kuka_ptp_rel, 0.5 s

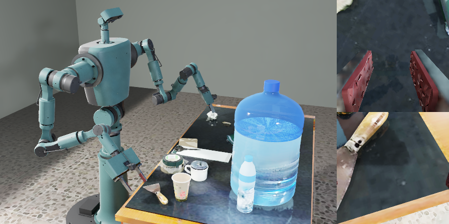R joints 80 -91 70 119 -30 -70 -145, 356 -438 57, 70 -19 -69, -28 -96 -2, 86. L joints -110 -98 127 -113 20 122 -54, 481 335 139, 38 20 -90, 48 -88 1, 27. Camera 948 -1674 871, -32 88 -34, 94 34 0

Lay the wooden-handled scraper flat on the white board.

R: PTP_REL {A1 22.92, A2 -15.44, A3 -3.54, A4 -24.97, A5 -24.47, A6 -19.01, A7 23.01}
L: GRIP(27.9)
